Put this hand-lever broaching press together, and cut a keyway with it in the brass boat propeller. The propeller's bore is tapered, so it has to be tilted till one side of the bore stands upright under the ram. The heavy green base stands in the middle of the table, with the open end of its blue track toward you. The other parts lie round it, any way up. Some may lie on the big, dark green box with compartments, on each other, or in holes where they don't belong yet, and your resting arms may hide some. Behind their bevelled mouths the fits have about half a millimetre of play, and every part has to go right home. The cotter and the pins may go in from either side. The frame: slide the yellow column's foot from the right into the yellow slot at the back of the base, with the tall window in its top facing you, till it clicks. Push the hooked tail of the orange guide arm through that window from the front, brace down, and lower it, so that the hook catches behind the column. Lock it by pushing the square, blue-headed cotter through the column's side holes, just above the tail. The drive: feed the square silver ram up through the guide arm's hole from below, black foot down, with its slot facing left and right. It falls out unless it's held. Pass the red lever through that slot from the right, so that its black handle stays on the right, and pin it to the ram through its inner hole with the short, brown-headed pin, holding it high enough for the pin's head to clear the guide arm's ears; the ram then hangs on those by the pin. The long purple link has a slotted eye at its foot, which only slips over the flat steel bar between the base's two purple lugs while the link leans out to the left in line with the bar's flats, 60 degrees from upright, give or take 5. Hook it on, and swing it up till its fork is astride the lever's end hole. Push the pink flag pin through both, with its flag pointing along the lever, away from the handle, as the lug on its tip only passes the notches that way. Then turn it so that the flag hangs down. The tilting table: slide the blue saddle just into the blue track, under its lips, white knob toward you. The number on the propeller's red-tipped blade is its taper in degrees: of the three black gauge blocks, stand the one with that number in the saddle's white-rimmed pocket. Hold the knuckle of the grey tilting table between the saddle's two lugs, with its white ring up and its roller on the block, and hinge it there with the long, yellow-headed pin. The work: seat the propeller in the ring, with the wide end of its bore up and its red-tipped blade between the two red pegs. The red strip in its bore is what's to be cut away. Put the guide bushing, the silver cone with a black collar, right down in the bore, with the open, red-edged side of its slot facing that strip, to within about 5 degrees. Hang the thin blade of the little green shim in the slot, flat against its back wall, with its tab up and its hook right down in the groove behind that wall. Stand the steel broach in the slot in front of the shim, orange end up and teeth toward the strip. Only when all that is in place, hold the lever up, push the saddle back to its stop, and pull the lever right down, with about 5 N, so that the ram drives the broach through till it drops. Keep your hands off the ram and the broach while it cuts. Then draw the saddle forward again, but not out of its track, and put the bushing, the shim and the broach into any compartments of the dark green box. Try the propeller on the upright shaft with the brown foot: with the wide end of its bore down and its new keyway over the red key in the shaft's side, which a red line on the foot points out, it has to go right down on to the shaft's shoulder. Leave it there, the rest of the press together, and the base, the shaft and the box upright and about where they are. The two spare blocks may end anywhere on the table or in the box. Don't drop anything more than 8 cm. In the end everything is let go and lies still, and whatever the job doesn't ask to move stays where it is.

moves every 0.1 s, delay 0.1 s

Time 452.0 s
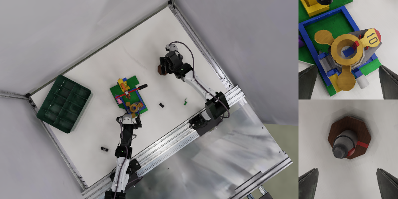C585 R527830328473587541596521520075 L476825255510538592598483496076

R528505524499531492500
R529505523500531491500
R530505523500530491500
R531504522501530490500
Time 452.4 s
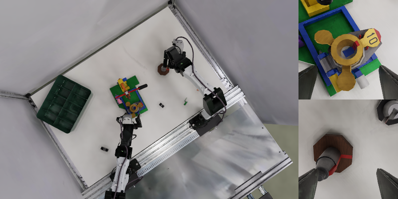C585 R533831335490589544599515493075 L476825255510538592598483496076

R533503522502530490500
R534504521503530490500
R534505520503529490500
R528505514503522491500
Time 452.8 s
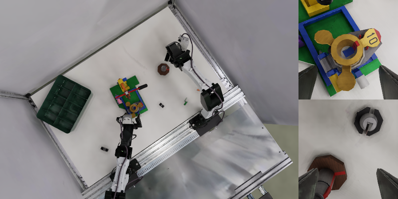C585 R540831341507589545594509468075 L476825255510538592598483496076

R522510510502515493500
R518513507502509494500
R514514507501506495500
R513516507501505495500
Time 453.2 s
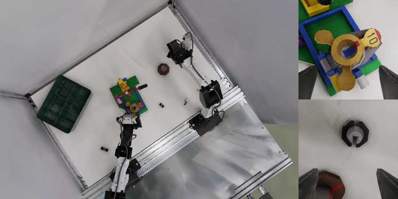C585 R544833344516588545589506456075 L476825255510538592598483496076

R512516506501504496500
R511515506502504496500
R511514506502504496500
R512516504502503496500
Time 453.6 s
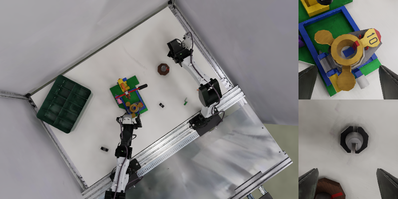C585 R545835346517588545589506454075 L476825255510538592598483496076

R512517502501503495500
R512515501500503495500
R511512501501503495500
R511510500501502496500
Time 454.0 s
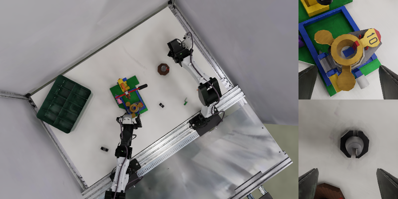C585 R546838347518588545588506453075 L476825255510538592598483496076

R510508500501502496500
R510507499501502496500
R510507499500502496500
R510506499500502496500
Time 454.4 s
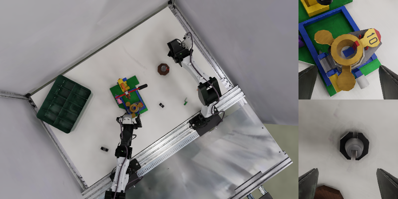C585 R546839347519587545588505453075 L476825255510538592598483496076

R507504500500502497500
R504502500
R501502500
hold
